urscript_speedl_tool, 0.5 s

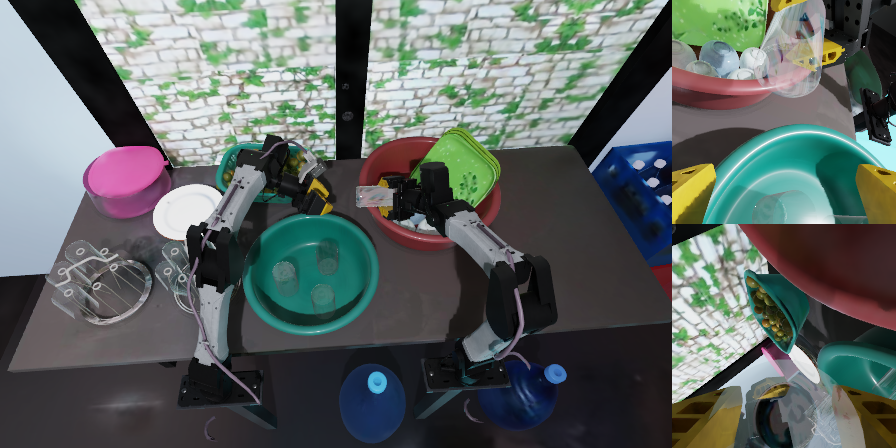R 107 767 623, -65 49 58, 1 78 -63, 53. L -48 760 607, 87 48 -8, 15 -44 -89, 84. Camera 995, -2 82 57, 100 3 0

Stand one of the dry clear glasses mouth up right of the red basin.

speedl(in_tool([0.092, -0.012, -0.109, -0.04, 0.36, -0.32]), a=5) # right
rq_move(222) # right
speedl(in_tool([-0.062, 0.000, -0.072, 0.22, -0.26, 0.01]), a=5) # left
rq_move(26) # left
